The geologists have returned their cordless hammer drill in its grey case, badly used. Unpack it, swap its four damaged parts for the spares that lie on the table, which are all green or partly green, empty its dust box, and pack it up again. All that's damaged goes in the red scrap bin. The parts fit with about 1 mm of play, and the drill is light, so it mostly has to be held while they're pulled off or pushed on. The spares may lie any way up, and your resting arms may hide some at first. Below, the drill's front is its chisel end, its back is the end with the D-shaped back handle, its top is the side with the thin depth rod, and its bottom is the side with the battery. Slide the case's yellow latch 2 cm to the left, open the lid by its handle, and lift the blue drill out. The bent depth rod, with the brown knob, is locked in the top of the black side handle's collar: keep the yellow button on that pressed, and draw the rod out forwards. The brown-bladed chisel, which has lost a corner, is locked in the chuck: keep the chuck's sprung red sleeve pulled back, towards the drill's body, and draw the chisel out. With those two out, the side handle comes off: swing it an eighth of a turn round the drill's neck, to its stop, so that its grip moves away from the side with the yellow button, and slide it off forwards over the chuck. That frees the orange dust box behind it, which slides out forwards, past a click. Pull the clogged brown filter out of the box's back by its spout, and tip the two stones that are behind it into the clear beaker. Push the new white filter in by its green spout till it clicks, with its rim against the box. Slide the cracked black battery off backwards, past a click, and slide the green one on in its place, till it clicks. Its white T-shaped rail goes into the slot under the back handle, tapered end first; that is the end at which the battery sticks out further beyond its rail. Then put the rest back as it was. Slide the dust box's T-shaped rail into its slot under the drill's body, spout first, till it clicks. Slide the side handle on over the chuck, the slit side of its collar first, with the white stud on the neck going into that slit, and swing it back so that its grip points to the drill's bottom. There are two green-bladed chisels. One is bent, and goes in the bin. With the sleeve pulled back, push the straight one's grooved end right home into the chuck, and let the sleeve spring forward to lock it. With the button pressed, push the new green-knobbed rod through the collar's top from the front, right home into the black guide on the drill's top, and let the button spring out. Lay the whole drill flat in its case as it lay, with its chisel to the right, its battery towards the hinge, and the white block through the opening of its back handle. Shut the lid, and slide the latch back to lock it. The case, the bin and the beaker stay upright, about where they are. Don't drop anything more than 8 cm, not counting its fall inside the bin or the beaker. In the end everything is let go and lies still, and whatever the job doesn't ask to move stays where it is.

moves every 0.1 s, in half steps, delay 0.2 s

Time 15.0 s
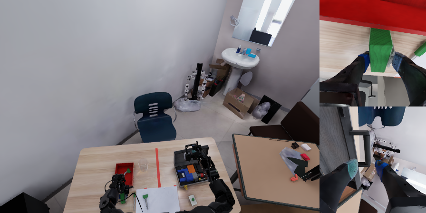C545 R559755396484556581489417555030e581725303 L434810334507597476598498520036e433731300

R494540449481538531540 L501478498
R493550459476548540540 L501456498
R489554464474552544540e479530488 L500438500508500503490
R491556465474552544530e480526491 L502432501517498506490
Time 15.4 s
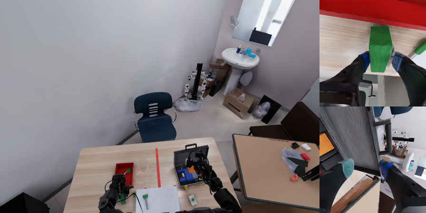C545 R560762385492564576521426564063e584728294 L434807332506597475598499520036e430730298

R495556466473552542518 L508452494535494514490
R491560463472554543507 L513476487550490521490
R497560465473556542500 L517490482548492521490
R497562465472554543500 L516490484543494517490
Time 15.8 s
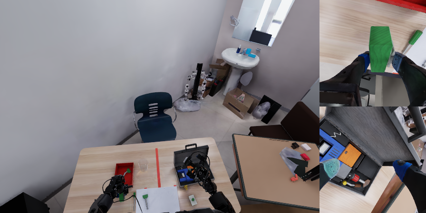C545 R558773378496575566565452559092e578734292 L434798332496600498596504526036e422726287

R497560465472554543500 L511490491537494515490e502514437
R500560464471554541500 L508492490530494512490e531546422
R498560476476542532500 L512494489536490512490
R498560489481530523500 L514496484544488515490
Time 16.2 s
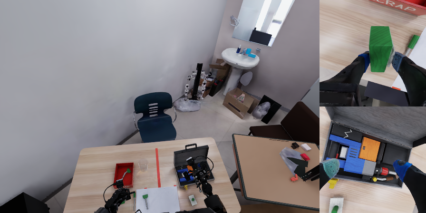C545 R558785372494585553593485534093e572740291 L435796331483595526595509531036e423728272

R497552503489516513500 L518496479551486517490
R496540518498506506500 L513492479556484521490
R498524512 L512494479552484520490
R499512502 L507496479547486518490
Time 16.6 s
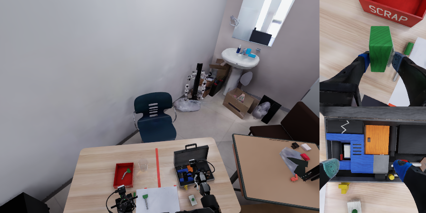C545 R557795372491588548598499520093e567742292 L438795329468576556591508542036e438737254

L502498482546486520490e612512450
L503498484545488522490e615512467
L506508477540486518490
L503508480540488518490
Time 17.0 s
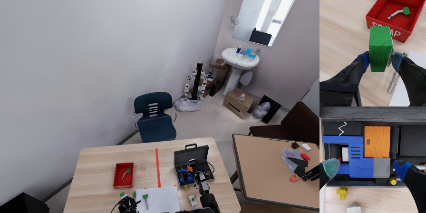C545 R557796372491588547598499520093e566742294 L440792327453546575586502552036e455740244

L502528488526492511490
L501546496513494506490
L497546501506498502490
L499544502e493518533
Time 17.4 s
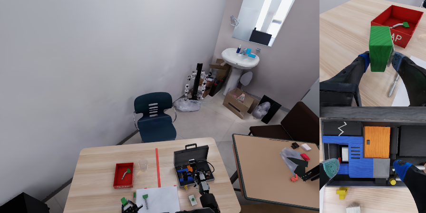C545 R557796372491588547598499521093e566742294 L441797323445526580582500557036e466743245

L497524501e488510521
L502506507
L499496508
L497496508
